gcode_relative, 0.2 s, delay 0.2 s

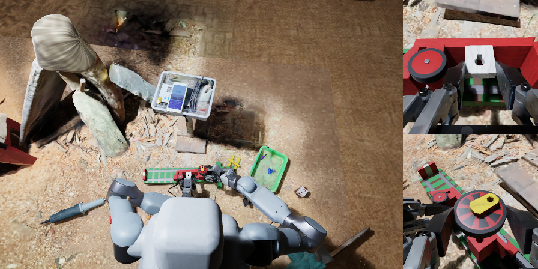R 378 -27 221, 39 77 -51, 84 -52 -14, 56. L 358 63 128, 78 5 -62, 7 -100 1, 32. Camera 25 -30 1568, 40 1 -92, 3 -100 0

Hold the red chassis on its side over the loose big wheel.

T1 G91 G1 X3.2 Y5.4 Z-1.6 A-0.9 B-1.6 C1.2 S14.4
T2 G91 G1 X3.2 Y3.4 Z-2.2 A0.5 B-1.3 C-0.4 S0.0
